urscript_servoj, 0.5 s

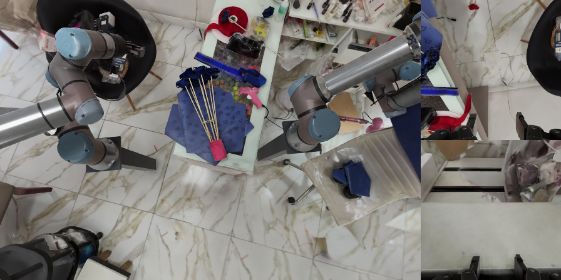R joints 12 -46 121 -192 -53 -49, 411 -976 -49, 67 -22 -71, 32 95 1, 47. L joints 26 -117 135 -138 -72 -28, 368 219 265, 50 -29 -82, 50 86 0, 53. Camera -165 -27 1014, 18 -1 -98, -9 -100 -1
servoj([0.2172, -0.7959, 2.1176, -3.3534, -0.9211, -0.8627]) # right
rq_move(119) # right
servoj([0.4577, -2.0431, 2.3578, -2.4047, -1.2485, -0.4893]) # left
rq_move(101) # left

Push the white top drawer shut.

servoj([0.2902, -0.7604, 2.0193, -3.3359, -0.9522, -0.7878]) # right
rq_move(120) # right
rq_move(102) # left
